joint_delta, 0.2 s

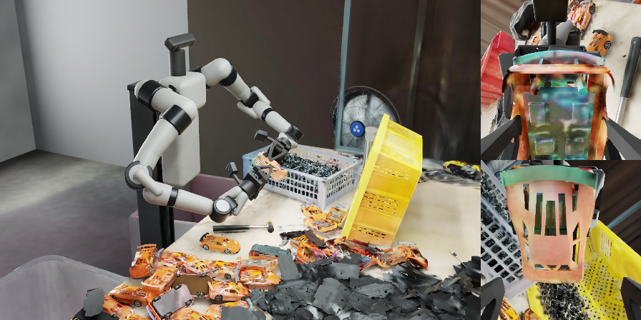R joints 16 52 -16 -116 -27 -55 -2, 337 -52 195, 34 92 20, 48 -36 80, 86. L joints -24 53 -43 -103 -7 -59 -42, 327 9 216, -24 -92 -31, -48 39 -78, 59. Camera 806 -1664 864, -31 89 -34, 94 33 0

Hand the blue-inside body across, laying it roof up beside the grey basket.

R503497507501500494497501 L498500505498505497505486
